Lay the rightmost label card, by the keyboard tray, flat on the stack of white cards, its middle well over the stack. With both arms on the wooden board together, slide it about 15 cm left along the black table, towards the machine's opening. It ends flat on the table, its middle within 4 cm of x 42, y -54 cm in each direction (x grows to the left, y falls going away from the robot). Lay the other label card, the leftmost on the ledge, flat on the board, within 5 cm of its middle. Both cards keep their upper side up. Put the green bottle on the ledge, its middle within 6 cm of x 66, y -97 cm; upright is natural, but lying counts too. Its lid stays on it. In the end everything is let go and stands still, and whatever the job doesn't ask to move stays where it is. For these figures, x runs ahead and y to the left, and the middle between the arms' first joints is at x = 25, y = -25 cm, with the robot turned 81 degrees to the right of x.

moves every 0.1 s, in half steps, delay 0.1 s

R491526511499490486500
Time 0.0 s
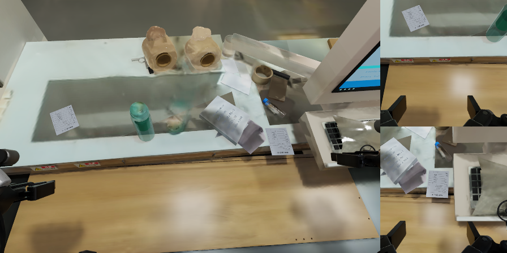C560 R610631302495588547600501510088e609586152 L408635281496590543600500508088e440584135

R480550524501480474500
R472572535500472462493
R468586541500468456493
R468590543499466452490
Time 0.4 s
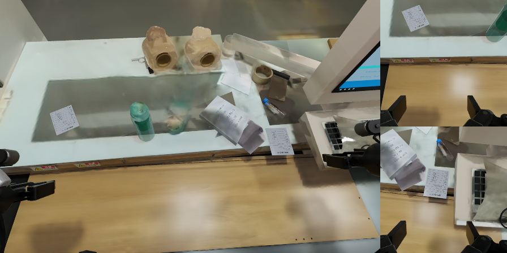C560 R607637305501589546598490517084e609583154 L408635281496590543600500508088e440584135

R469588545501464452500
R469586545501464452492
R469586545499464452500
R469586545499464452493
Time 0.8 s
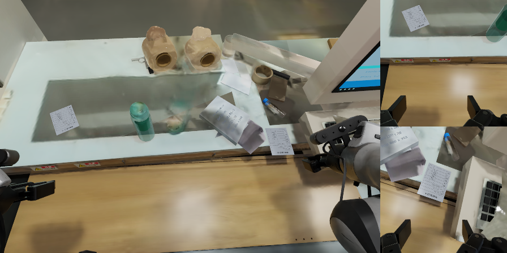C560 R603648310513587547590470531076e607576161 L408635281496590543600500508088e440584135

R473586548499466454500
R475586548500468454493
R475586548500470456500
R475586548500470456494
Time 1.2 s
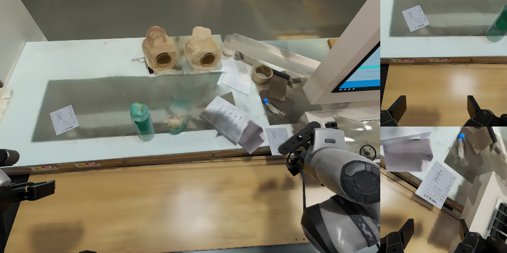C560 R597662316526582551571448548067e597568175 L408635281496590543600500508088e440584135

R475586546498470458500
R482582544502472458494e390490616
R486580545506472460500e373510610
R496574540519480466500
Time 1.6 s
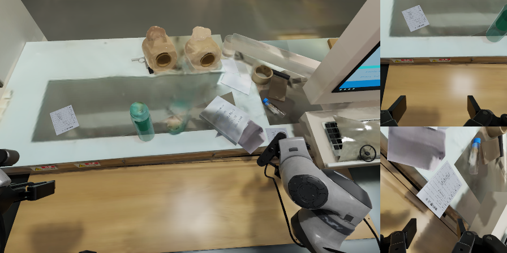C560 R594674321536575555550434556062e583564188 L408635281496590543600500508088e440584135

R505568533531486471500
R520560524539490472500e172832488
R541550516542494466500e197902450
R560546508542496460500e251924432
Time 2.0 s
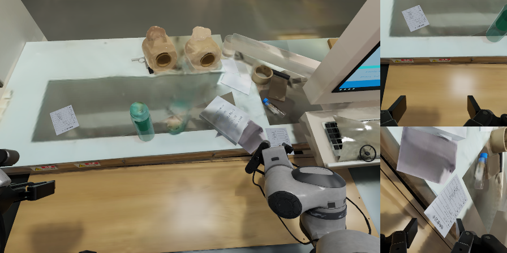C560 R588686325535567565539426555060e556577199 L408635281496590543600500508088e440584135

R575524513540498458500e316872434
R594498525545500454500e370852431
R595478535544498456500
R579464538540496462500
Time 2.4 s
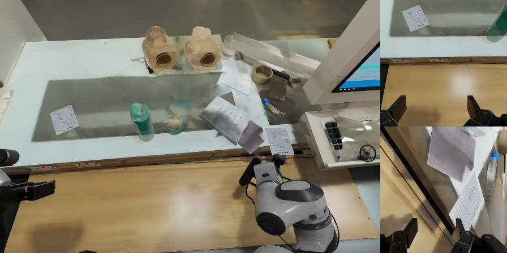C560 R590698322539558571532419549060e533609193 L408635281496590543600500508088e440584135

R549470531533494473500e484698454
R526482523528494483500
R513492513523494488500
R509498507521494492500
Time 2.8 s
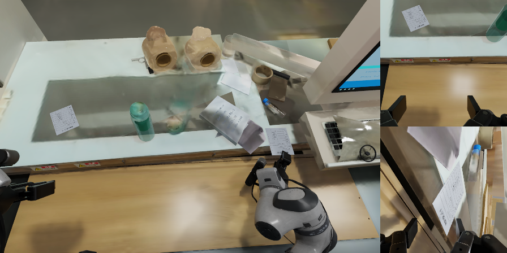C560 R598696326545542579520409537060e528636188 L408635281496590543600500508088e440584135

R508496505517496494500
R508490505513496495500e510546479
R506486505508498497500e507526487
R506486503506498499500
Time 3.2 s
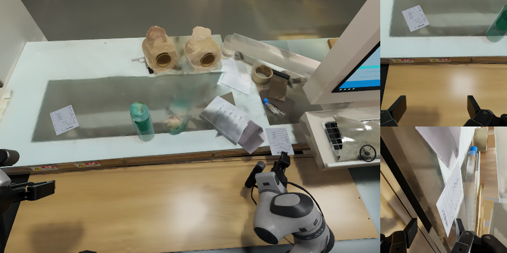C560 R599698327545536582517407532060e530645184 L408635281496590543600500508088e440584135

R506488501
R504488500
R502490502
R500494500
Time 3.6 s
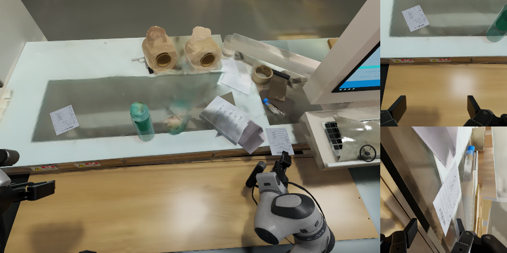C560 R599697327545535582517406531060e530646184 L408635281496590543600500508088e440584135

hold
hold
hold
hold
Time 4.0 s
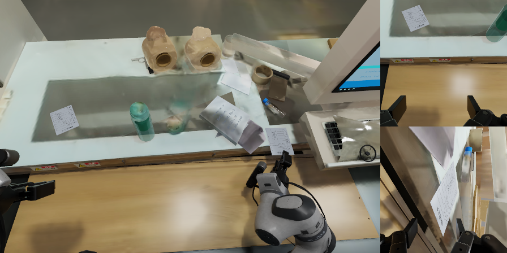C560 R599696327545534583516406530060e530647183 L408635281496590543600500508088e440584135

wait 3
R507500515
R513500527
R522500542
R527500553e476516582
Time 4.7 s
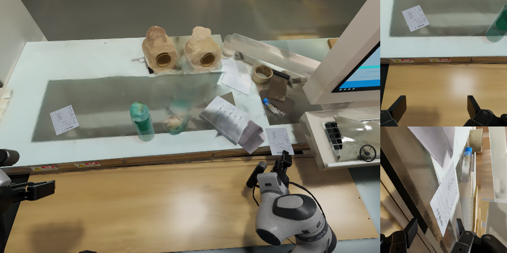C560 R600696328544534583517406530060e530649185 L408635281496590543600500508088e440584135

R519500548498502498493e477502572
R513506535498502498493
R504508522496500500485
R496506516498500500491e490476523
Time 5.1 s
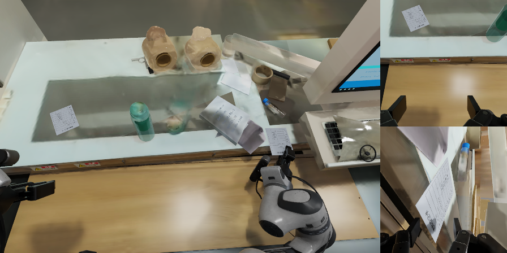C560 R603695333545534583517406529052e528651192 L408635281496590543600500508088e440584135

R497504512498500500482e492472519
R499508510498500500489
R504510504496502500479
R504512504496504502487e490460521
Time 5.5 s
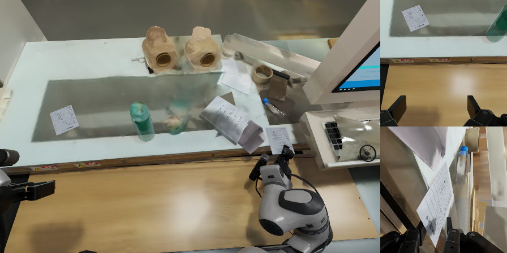C560 R602694334544532584515405528032e527651193 L408635281496590543600500508088e440584135

R504510504496504502469e490456523
R504508502496504502479
R506504501496504502481
R506498501496504502491
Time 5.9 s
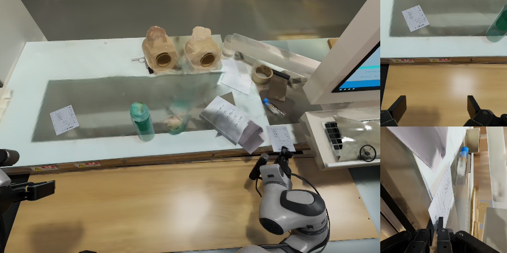C560 R603694335544532584515405529008e527649195 L408635281496590543600500508088e440584135

R506484501496504502493e492442517
R504472500496504502493e492426517
R490456499494504503494
R478448496492506503500
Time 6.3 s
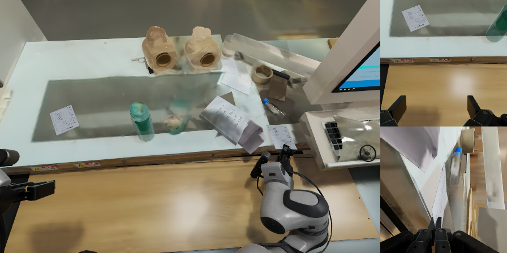C560 R603690336544531585514405527003e526645196 L408635281496590543600500508088e440584135

R454436494491506505500
R437426490491506505500
R447450485492504503500
R466478483490504503497
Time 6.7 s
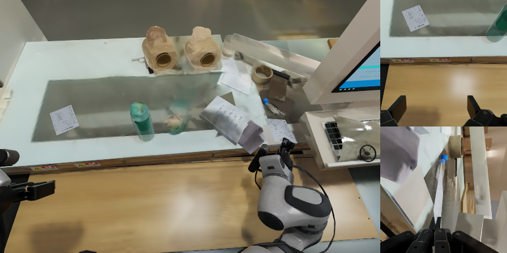C560 R597678338544530585515405527002e527632193 L408635281496590543600500508088e440584135

R489502485490504501497
R505508488492504499497
R509504493494504499497
R509502495
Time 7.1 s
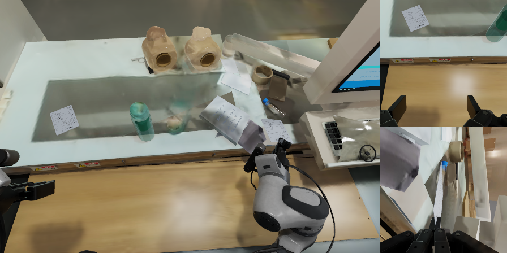C560 R593677336543533584516406529002e529623188 L408635281496590543600500508088e440584135

R504500496
hold
hold
hold
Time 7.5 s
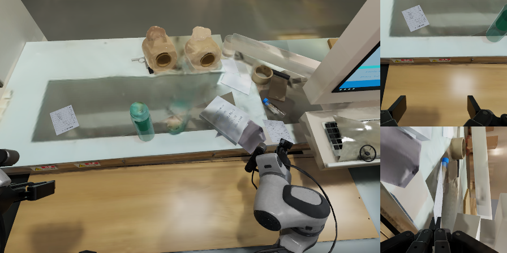C560 R594677335545534582516406530002e530621189 L408635281496590543600500508088e440584135

hold
R496498502
R498498502
R498498502
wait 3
R461472508496496502497
R424446515490492503497
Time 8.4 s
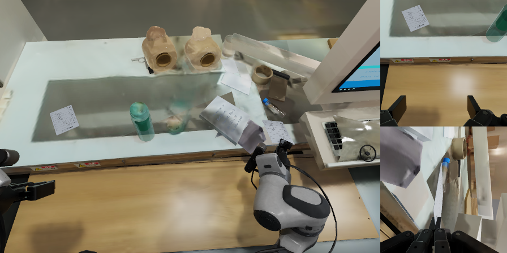C560 R594677335545535582516406531002e531619188 L408635281496590543600500508088e440584135

R401442523487490507497
R397458526481490512497
R407478529479490514497
R437496524481494510497
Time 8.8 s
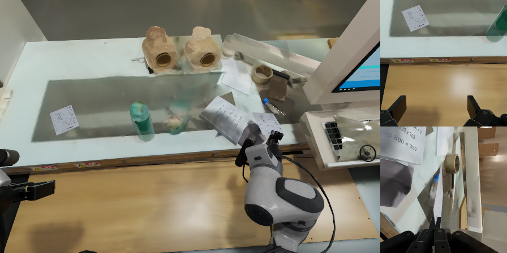C560 R580666339540537584514407534002e536607184 L408635281496590543600500508088e440584135

R442506537481494510497
R439512546483494508497
R430514559483492508497
R445512553487494509497
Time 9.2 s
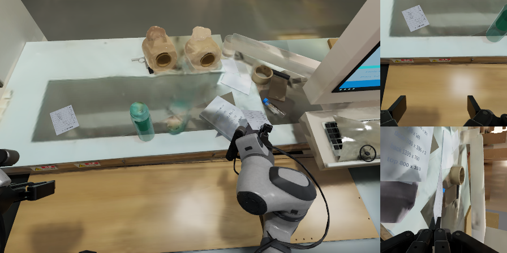C560 R571665343536544582516410541002e541595189 L408635281496590543600500508088e440584135

R442516559485494509497
R438518562485494509497
R427518569485492509497
R438516556487494509497
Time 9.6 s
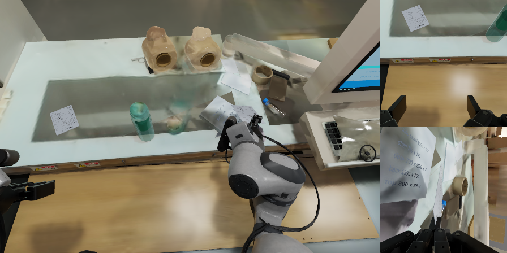C560 R564665350533548581516412545002e543590196 L408635281496590543600500508088e440584135

R438522558487494509497
R434528560485492509497
R438530554487492509497
R454536544489494507497
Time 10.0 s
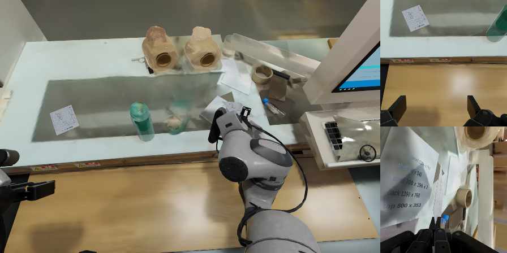C560 R555667358529554579517416551002e544585206 L408635281496590543600500508088e440584135

R469540529493496505497
R481538514496498504523
R483534504498498504523
R484536496500498504522
